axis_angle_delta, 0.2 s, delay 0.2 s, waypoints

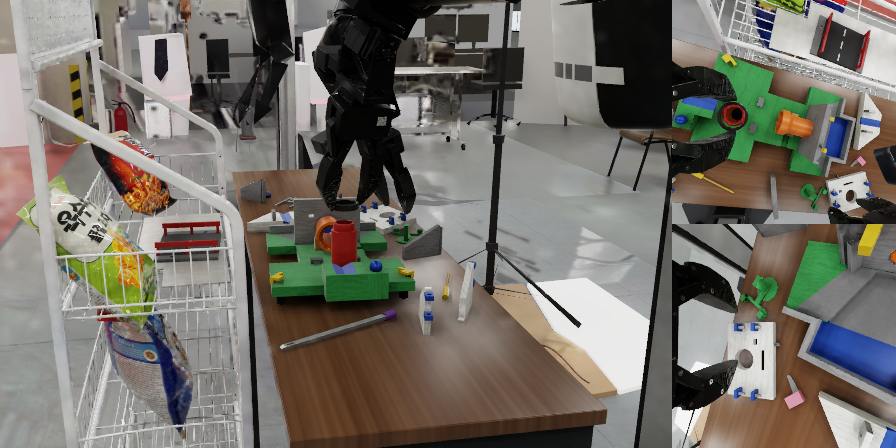R 291 -274 58, -30 -10 -95, 31 -95 0, 67. L 459 8 154, 7 -28 -96, -98 -19 -2, 41. Camera 698 1046 438, -20 -94 -29, -98 21 0

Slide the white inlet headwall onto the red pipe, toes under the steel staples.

right position: 0.0 0.0 0.0; rotation: 0.91 -0.09 0.40 0.8; gripper: 6.7
left position: 0.3 0.0 -1.0; rotation: -0.08 0.20 -0.98 0.8; gripper: 2.2
